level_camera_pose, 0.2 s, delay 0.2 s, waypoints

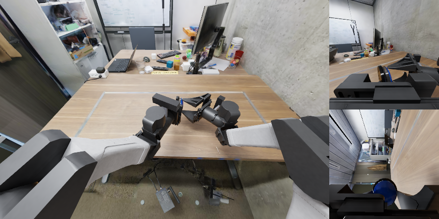R 85 386 384, -68 2 74, 1 100 -2, 74. L 55 387 366, 50 2 86, 86 0 -50, 32. Camera 532, -1 73 69, 100 1 0
R521597346432502574501600498074 L514597341550502586586500450032

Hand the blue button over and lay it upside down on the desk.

R528597338432503573502600498074 L513599342552505585584511448000
